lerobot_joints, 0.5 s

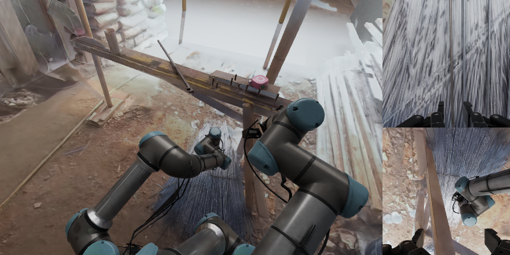R joints 46 -127 109 -95 -70 -42, 378 -304 731, 50 0 -87, -2 100 -1, 87. L joints 46 -25 67 -135 -89 -216, 671 -200 129, 6 -3 -100, -14 -99 2, 30. Camera -88 -45 1284, 67 0 -74, 2 -100 2
{"right_j1.pos": 45.5, "right_j2.pos": -126.5, "right_j3.pos": 109.4, "right_j4.pos": -95.0, "right_j5.pos": -69.5, "right_j6.pos": -41.6, "right_grip.pos": 100, "left_j1.pos": 46.3, "left_j2.pos": -25.3, "left_j3.pos": 66.7, "left_j4.pos": -135.2, "left_j5.pos": -88.8, "left_j6.pos": -215.6, "left_grip.pos": 34}

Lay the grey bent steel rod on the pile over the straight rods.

{"right_j1.pos": 45.5, "right_j2.pos": -126.5, "right_j3.pos": 109.4, "right_j4.pos": -95.0, "right_j5.pos": -69.5, "right_j6.pos": -41.6, "right_grip.pos": 100, "left_j1.pos": 48.3, "left_j2.pos": -40.0, "left_j3.pos": 72.1, "left_j4.pos": -126.0, "left_j5.pos": -89.0, "left_j6.pos": -213.7, "left_grip.pos": 34}
